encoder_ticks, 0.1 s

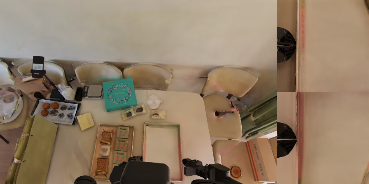R joints 18 -73 44 -102 11 2 3, 216 -315 33, 38 36 -85, 92 -2 40, 0. L joints 25 13 -34 -106 -69 19 -41, 226 5 31, 35 -38 -86, -92 2 -39, 0. Camera 65 26 1384, 47 0 -88, 2 -100 1
2251,1222,2553,882,2169,2076,2082,0,2331,2195,1663,841,1258,2263,1585,0

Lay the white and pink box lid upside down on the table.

2250,1221,2552,889,2165,2063,2082,0,2331,2204,1660,837,1269,2260,1589,0
